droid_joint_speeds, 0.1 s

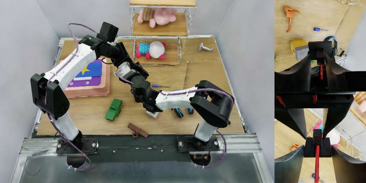R joints 60 96 47 45 45 -32, 333 2 200, 97 25 -6, 24 -79 57, 56. L joints -30 101 96 -48 13 -54, 354 30 218, 39 -48 -79, 23 -78 58, 29. Camera -167 -19 861, 49 2 -87, -1 -100 -2

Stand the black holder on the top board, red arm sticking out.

[-0.17, -0.33, 0.04, -0.28, -0.10, 0.15, 0.82, 0.03, -0.06, 0.08, -0.14, 0.00, 0.03, 0.65]
